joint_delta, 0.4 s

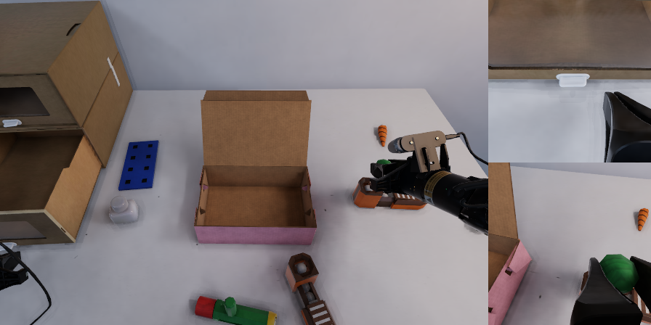R joints -1 80 -35 -57 -16 53, 380 -243 129, 80 19 -56, 22 -97 -1, 32. L joints 64 94 -27 91 -44 -38, 240 483 35, 74 3 -68, 4 -100 0, 0. Camera 10 31 575, 65 1 -76, -1 -100 -1

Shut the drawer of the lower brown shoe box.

R536557505750480266488
